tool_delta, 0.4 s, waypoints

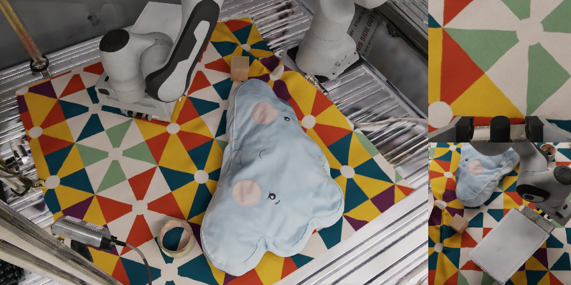R -218 796 557, 0 100 -1, -97 0 24, 46. Camera 869, 1 87 50, 100 -1 0

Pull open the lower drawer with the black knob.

R497499501500499500499
